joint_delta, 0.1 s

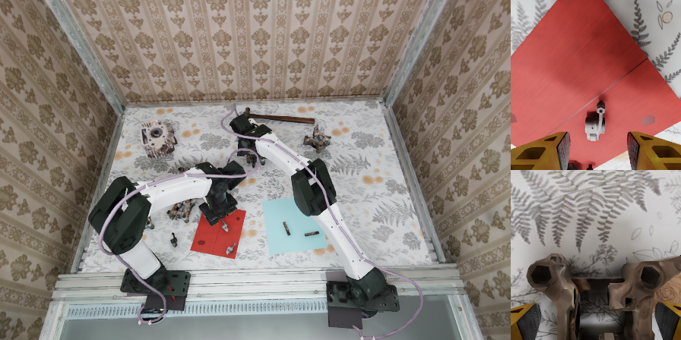R joints 40 151 136 -52 19 37, 490 33 34, 48 -2 -88, -3 -100 1, 77. L joints -40 95 59 -55 0 -81, 207 129 56, -2 1 -100, 66 -75 -2, 39. Camera -152 -30 946, 52 6 -85, 7 -100 -3

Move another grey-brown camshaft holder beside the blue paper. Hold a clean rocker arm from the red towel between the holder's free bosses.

R501495494501501501500 L511519462566500524499
